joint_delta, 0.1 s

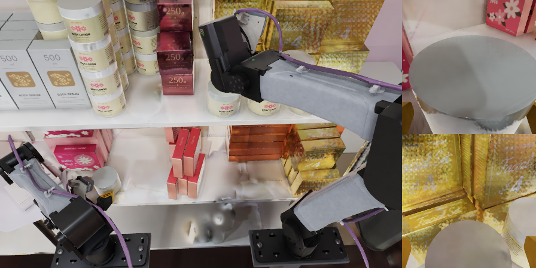R joints 37 73 58 -16 59 27, 349 -128 189, 88 -41 -25, -43 -90 -1, 92. L joints 48 185 78 46 77 61, 333 352 -353, 80 -57 -19, -58 -82 0, 92. Camera -245 8 567, 67 -2 -75, -4 -100 0

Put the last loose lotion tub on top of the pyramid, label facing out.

R516475480496489481501 L489511510511493482501
